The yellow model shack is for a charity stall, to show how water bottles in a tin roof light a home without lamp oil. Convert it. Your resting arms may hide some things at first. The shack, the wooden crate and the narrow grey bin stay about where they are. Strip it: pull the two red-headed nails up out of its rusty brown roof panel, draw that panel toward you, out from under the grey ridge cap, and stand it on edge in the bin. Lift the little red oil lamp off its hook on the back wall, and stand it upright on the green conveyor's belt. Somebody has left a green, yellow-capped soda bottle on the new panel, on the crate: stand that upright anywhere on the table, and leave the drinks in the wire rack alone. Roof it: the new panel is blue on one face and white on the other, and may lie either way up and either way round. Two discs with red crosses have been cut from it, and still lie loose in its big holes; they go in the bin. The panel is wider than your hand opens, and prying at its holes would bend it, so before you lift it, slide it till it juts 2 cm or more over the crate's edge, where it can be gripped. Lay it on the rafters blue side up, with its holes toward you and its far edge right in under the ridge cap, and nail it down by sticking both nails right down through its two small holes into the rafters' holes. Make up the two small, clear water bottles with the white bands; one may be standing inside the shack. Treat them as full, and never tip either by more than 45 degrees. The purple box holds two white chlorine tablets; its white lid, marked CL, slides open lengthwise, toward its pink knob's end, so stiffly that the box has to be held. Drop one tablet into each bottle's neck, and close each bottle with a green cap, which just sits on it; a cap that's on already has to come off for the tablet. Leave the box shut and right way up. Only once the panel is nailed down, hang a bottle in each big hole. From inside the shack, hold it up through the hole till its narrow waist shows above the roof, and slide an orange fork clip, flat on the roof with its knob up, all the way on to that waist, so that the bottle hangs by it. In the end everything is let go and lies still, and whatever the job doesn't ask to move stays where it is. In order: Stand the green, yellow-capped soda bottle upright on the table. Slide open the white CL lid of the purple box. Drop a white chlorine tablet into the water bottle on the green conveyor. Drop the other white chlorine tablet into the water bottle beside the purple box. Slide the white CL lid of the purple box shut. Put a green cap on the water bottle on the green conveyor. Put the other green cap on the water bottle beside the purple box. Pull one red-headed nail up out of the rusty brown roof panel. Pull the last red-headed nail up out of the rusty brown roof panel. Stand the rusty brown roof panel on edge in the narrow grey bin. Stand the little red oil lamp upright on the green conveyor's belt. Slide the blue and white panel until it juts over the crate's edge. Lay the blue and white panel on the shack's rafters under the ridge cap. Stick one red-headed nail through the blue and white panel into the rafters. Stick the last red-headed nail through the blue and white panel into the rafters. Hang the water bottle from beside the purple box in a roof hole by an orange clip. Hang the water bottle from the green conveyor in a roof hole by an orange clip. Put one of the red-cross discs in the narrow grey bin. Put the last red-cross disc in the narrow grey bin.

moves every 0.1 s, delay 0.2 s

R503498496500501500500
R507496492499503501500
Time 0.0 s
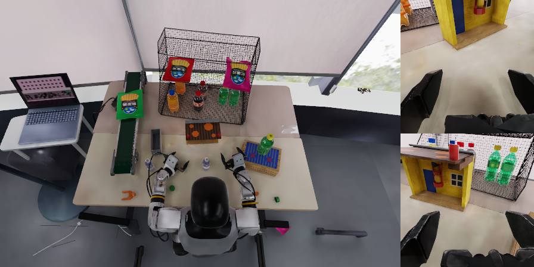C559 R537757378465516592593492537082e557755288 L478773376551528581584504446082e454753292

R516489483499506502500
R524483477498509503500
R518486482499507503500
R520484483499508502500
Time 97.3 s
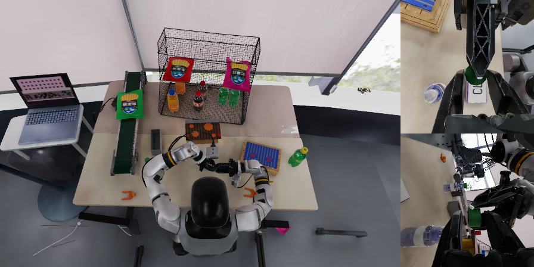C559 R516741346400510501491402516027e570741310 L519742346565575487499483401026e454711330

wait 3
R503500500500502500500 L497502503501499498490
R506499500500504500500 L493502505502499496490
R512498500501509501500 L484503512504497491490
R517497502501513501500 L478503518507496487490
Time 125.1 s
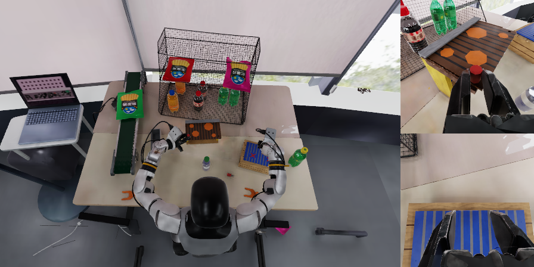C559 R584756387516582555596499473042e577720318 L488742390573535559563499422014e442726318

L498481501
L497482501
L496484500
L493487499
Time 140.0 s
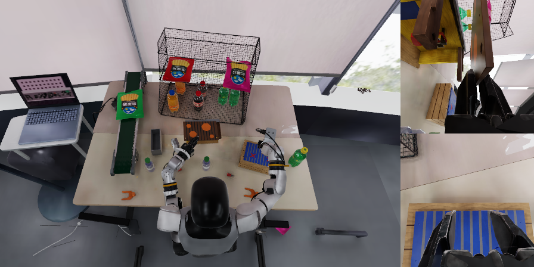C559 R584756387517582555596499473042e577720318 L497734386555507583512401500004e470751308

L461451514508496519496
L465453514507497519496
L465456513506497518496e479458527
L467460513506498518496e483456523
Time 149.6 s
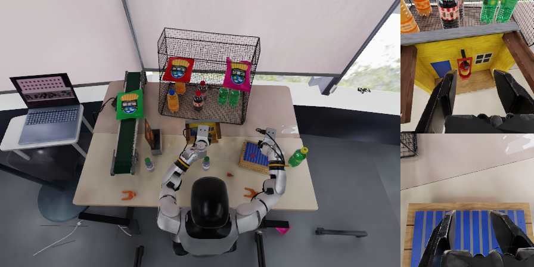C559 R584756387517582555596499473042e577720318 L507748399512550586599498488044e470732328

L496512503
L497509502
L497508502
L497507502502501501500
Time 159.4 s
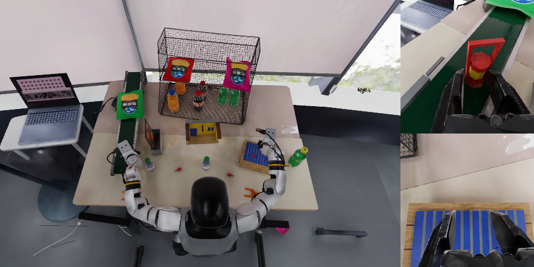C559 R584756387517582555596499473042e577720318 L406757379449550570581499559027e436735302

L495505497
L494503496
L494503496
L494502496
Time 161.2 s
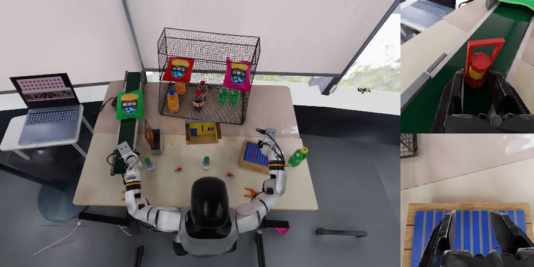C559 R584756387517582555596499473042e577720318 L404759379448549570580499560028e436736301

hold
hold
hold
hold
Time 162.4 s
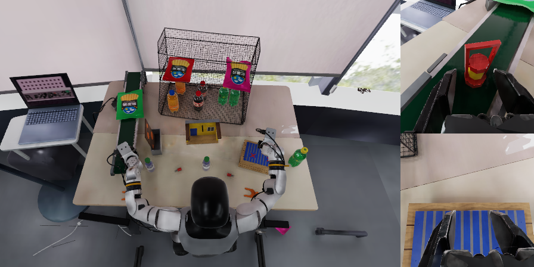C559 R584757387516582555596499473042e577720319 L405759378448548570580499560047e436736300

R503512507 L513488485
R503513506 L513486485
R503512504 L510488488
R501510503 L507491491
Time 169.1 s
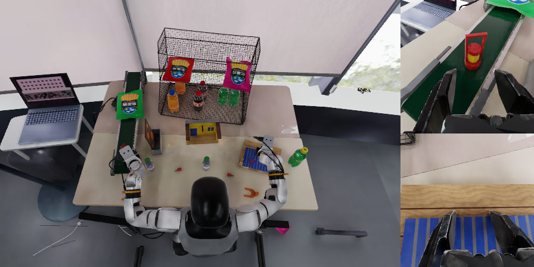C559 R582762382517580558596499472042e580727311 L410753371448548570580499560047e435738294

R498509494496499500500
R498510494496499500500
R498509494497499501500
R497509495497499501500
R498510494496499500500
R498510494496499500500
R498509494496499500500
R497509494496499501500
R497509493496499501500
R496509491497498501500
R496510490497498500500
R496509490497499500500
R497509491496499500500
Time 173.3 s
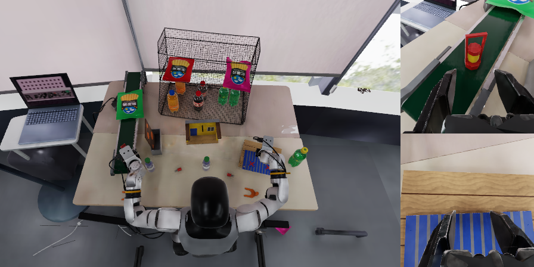C559 R581760377515585551597497475042e581725311 L410753371448548570580499560047e435738294

R507470485518501505493
R508469480523501507493
R510466476527501507489
R508461478530501508492
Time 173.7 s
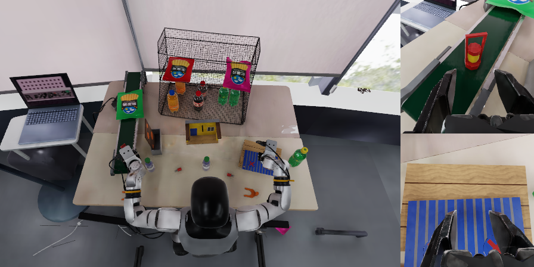C559 R583758369512582556597503475038e583729303 L410753371448548570580499560047e435738294

R508462491525502504500e496515470
R510466492523502505495e492515475
R510473486521501508500
R512481481519501512500
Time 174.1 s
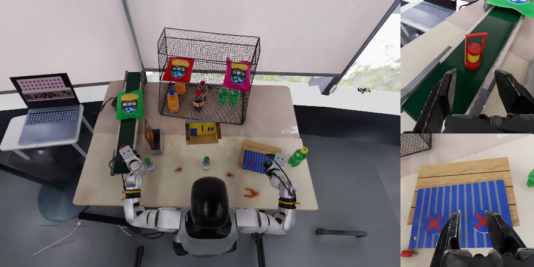C559 R584753360503568573595520477028e584735285 L410753371448548570580499560047e435738294

R509481487518500514500
R508485491516500516500
R507490491514500518500
R507492491513499518500
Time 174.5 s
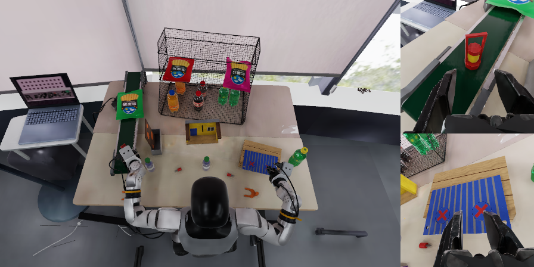C559 R585750353491556583590540482025e580739276 L410753371448548570580499560047e435738294

R507493491512499518500
R508494490512499518500
R507495489511499519500
R507496489511499519500
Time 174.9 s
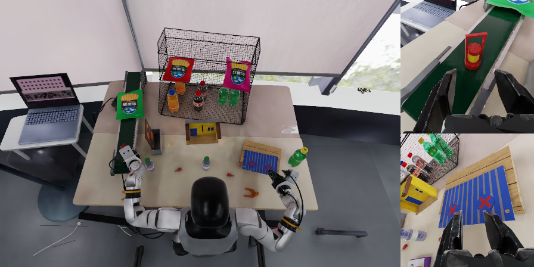C559 R585751348476543587577563490025e577740270 L410753371448548570580499560047e435738294

R507496489511499518500
R507497489511499518500
R507499488511499518500
R506500487510499518500
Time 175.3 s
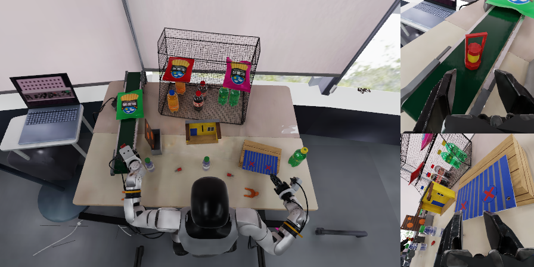C559 R586751344465526590558582499025e576741268 L410753371448548570580499560047e435738294

R506500487510499518500
R505501487510498518500
R505502487509498518500
R505503488508498517500
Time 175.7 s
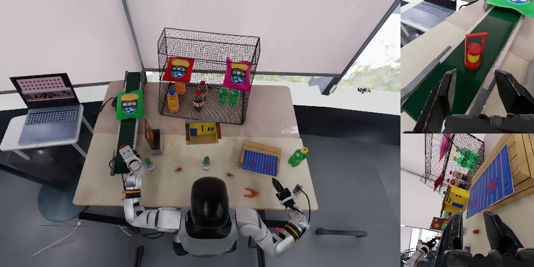C559 R586752339458506591534593509025e576741267 L410753371448548570580499560047e435738294

R504503489508498517500
R500509500502499514500
R497513510497499511500
R495514517494500506500
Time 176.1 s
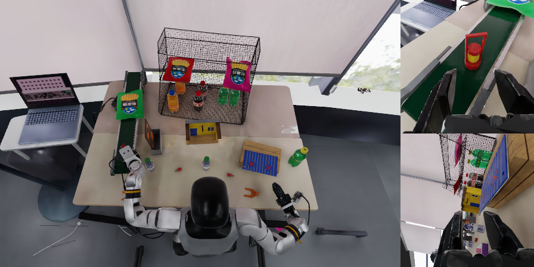C559 R587754334457488589510598518025e576741269 L410753371448548570580499560047e435738294

R495514518493501502500
R496510516494501499500
R498507514495501499500
R500504512496501498500
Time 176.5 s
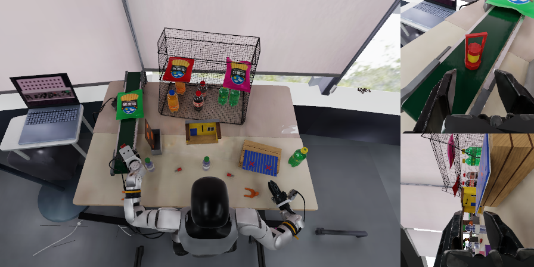C559 R584759339457491590500600510025e576743273 L410753371448548570580499560047e435738294

R501502510498501498500
R502501509499502498500
R502501509499502498500
R502501509499502498500
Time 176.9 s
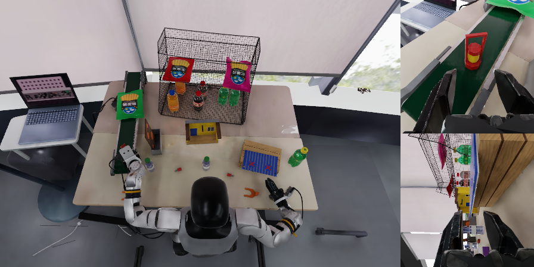C559 R582762343456497590499600503025e576744275 L410753371448548570580499560047e435738294

R503500509499502498500
R504499507
R504497505
R505496503501502498500
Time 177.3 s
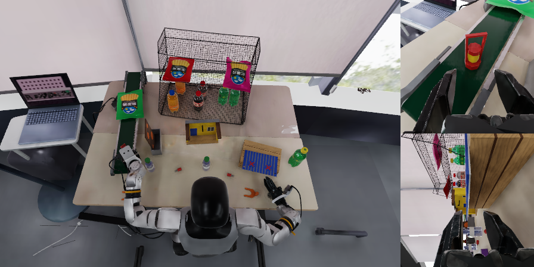C559 R581764345456500590499600499025e575745276 L410753371448548570580499560047e435738294

R505496503502501497500
R505495503502501497500
R504496503502501497500
R503498502
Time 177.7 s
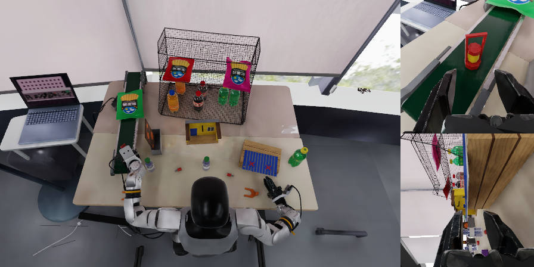C559 R582764345457500590498600499025e575745277 L410753371448548570580499560047e435738294

R502498502
R501498501
hold
hold
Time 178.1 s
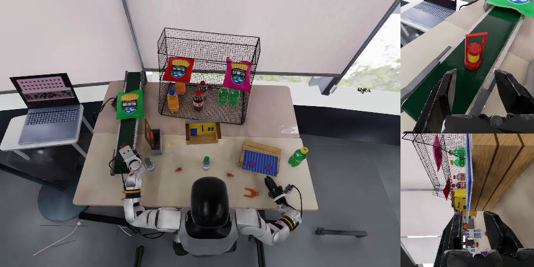C559 R583763346457500591500600500025e575745277 L410753371448548570580499560047e435738294

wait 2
R499500502
R499500504
R497499508
R496499511500499500500
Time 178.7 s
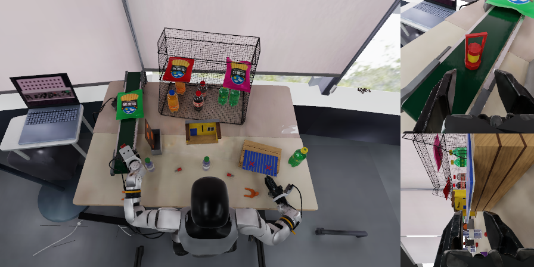C559 R582763346457500590501600500025e575745277 L410753371448548570580499560047e435738294

R494499512
R494500512
R495500510
R496499509500499500500
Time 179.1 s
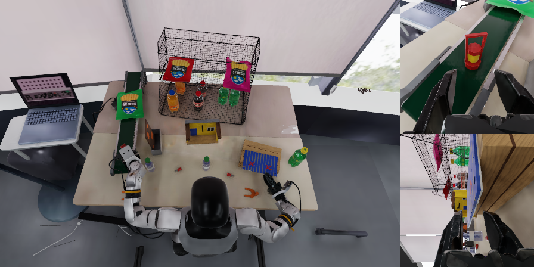C559 R581762350456500590501600500025e575745280 L410753371448548570580499560047e435738294

R497499508
R497500508
R497501506
R497501505
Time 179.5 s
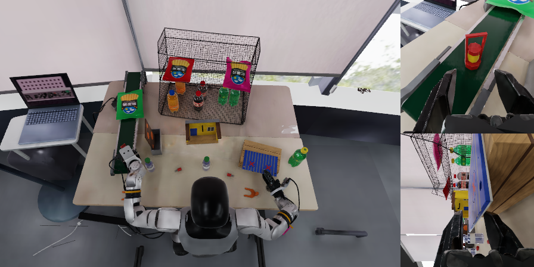C559 R580762353455500590502600501025e575746282 L410753371448548570580499560047e435738294

R497500505
R498499504
R499499502
hold
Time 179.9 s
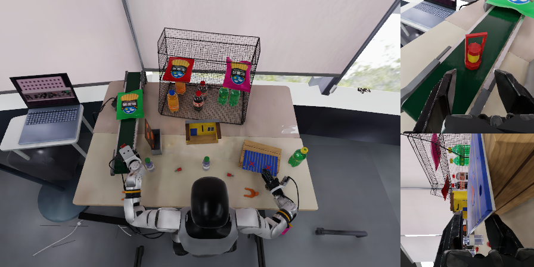C559 R579762355455501589502600500025e574746283 L410753371448548570580499560047e435738294

hold
R499500501501499501475
R499500501501499501475
R499502500499499500488
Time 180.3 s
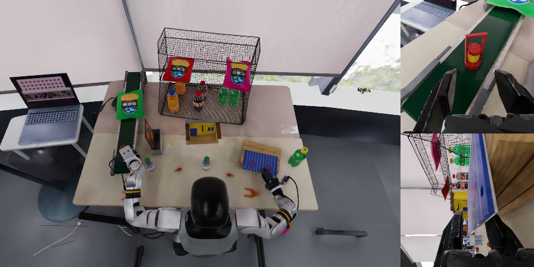C559 R579762355455500589502600500018e574746283 L410753371448548570580499560047e435738294

hold
hold
hold
hold
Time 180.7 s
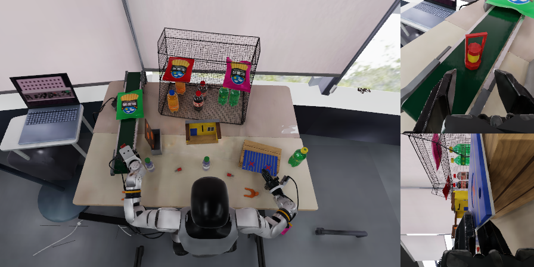C559 R579762355455500589501600501004e574746284 L410753371448548570580499560047e435738294

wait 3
R501500500500501500496
R501500501
R501500501500502500496
R501501502501504501496
R501500503501504500496
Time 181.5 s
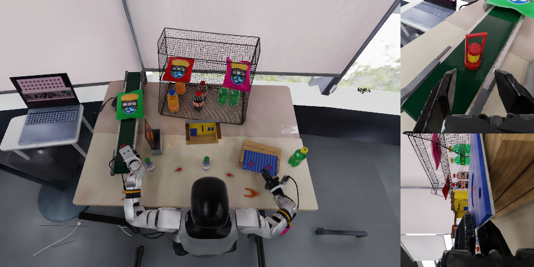C559 R579762355455500589501600500004e574746284 L410753371448548570580499560047e435738294

R502500503500504500496
R502500502500503500496
R502500502
R502500501
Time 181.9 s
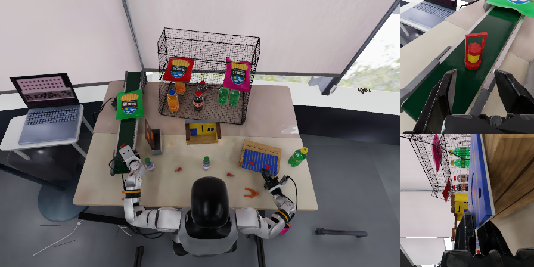C559 R578762356458500591501600500004e573747283 L410753371448548570580499560047e435738294

hold
hold
hold
hold
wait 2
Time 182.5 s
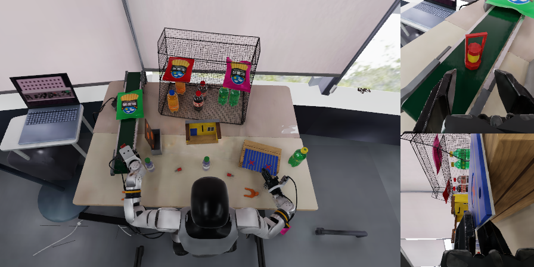C559 R579762356459500591501600501004e573748283 L410753371448548570580499560047e435738294

hold
R500499500
R500498500
R500495500
R499492500
R498488500
R498485499
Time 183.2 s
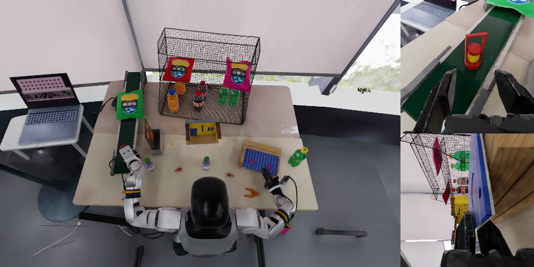C559 R580762357460501592501600500004e572748283 L410753371448548570580499560047e435738294

R497482500
R496482500
R488479503504498501496
R480475507506496502496
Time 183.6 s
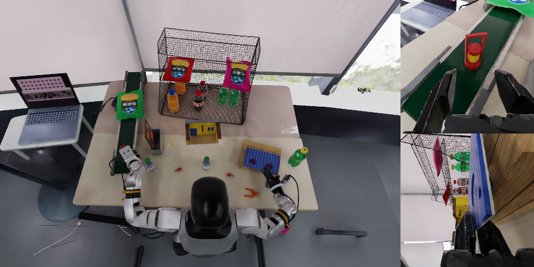C559 R580759357461502592502600498004e572748283 L410753371448548570580499560047e435738294

R466469513510494504496
R458464517513493504496
R456466517512492504496e475513519
R459469515511492503496e478509520
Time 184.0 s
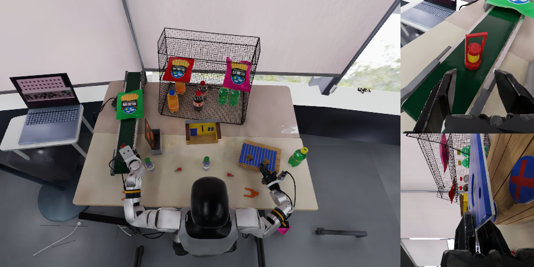C559 R573752360458495591498600504004e567751285 L410753371448548570580499560047e435738294

R463473513510493503496
R464475512509493502496
R461474513510493502496
R460475513509492502496
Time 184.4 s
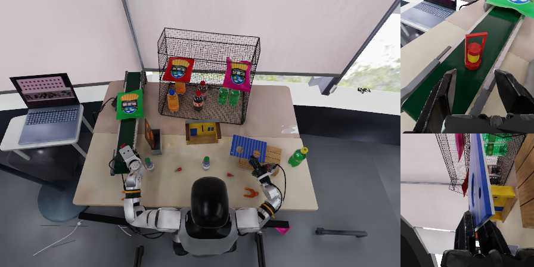C559 R560742366453483587492599515004e559754290 L410753371448548570580499560047e435738294

R458480514507492500496
R456486515503492498496
R457490514502492497496
R457495514499492495496e478498519
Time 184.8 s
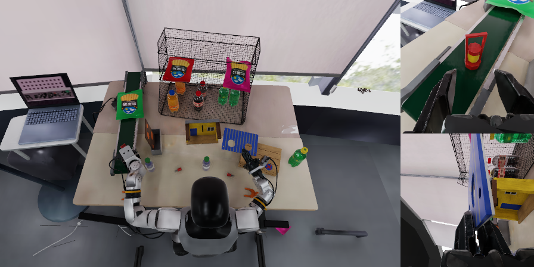C559 R549736371449475582488597522004e553755296 L410753371448548570580499560047e435738294

R455500515497492494496e478496520
R467501508498493495496e487498511 Le500500501
R471502508497494494496
R477498505499495496496e497498505 Le500500501
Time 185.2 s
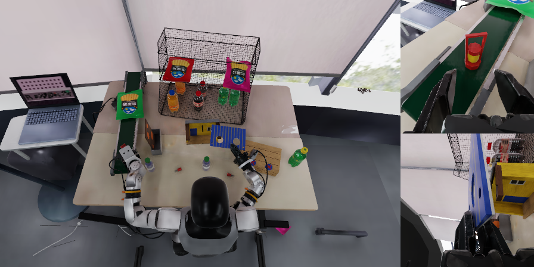C559 R536735376443479580490598518004e546755301 L410753371448548570580499560047e435738294

R481496503501495498496e499499502 Le500500501
R474498505499494496496
R475497504500494496496e497498505 Le500500501
R466501509497493495496
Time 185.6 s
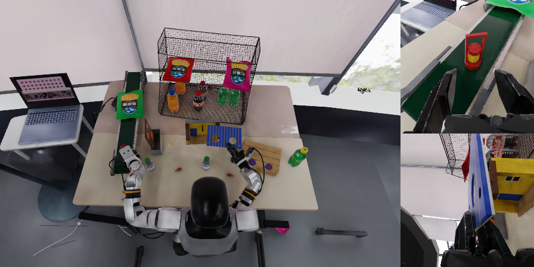C559 R532737378441485579494599514004e545754302 L410753371448548570580499560047e435738294

R473499506499494496496e497498506 Le500500501
R468500508498494496496
R474498504499494497496
R480497502500495498496e499498504 Le500500501
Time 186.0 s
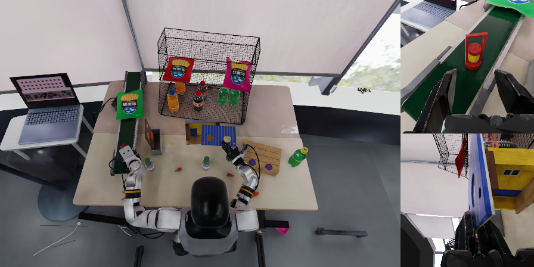C559 R526739381438491578498600509004e544754304 L410753371448549570580499560047e435738294

R478497503500495497496
R472497505499494496496
R475496504500494497496e496497507 Le500500501
R477497503500494497496
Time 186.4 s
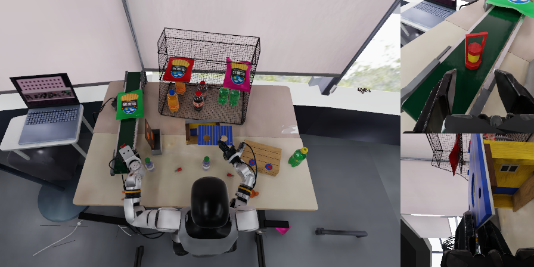C559 R521740383436497577501600505004e544753305 L410753371448549570580499560047e435738294

R478497503500495497496
R477496503500495498496
R478495502501495498496
R479495501501495498496
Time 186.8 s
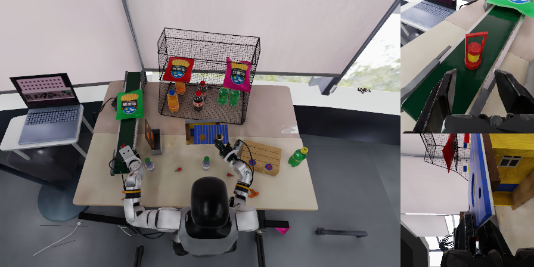C559 R517742385434501575504600502004e543752307 L410753371448549570580499560047e435738294

R483494500502495498496e498497505 Le500500501
R482494500502495498496
R482494501502495498496
R481493501501495498496
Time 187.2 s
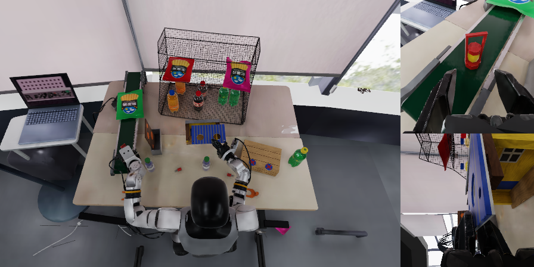C559 R514743386433504574505600499004e542752308 L410753371448549570580499560047e435738294

R482494500502495499496
R485493499502496499496
R487492498503496499496
R488490498503496500496
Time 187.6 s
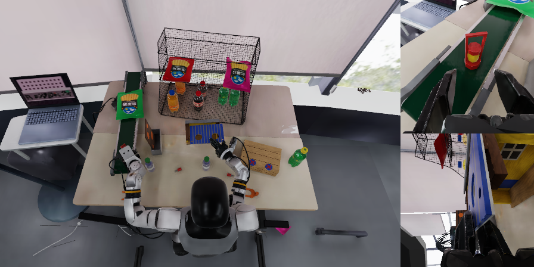C559 R512743387432506573507600498004e542751309 L410753371448549570580499560047e435738294

R488490498504496500496
R488490497504496500496
R489492497503497500496
R491493497503497500496
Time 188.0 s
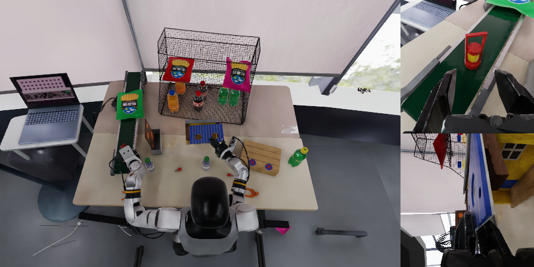C559 R512743387432506573507600498004e542751309 L410753371448549570580499560047e435738294

R493494498502497500496
R493495498502497500496
R495497498
R506504502498503500496
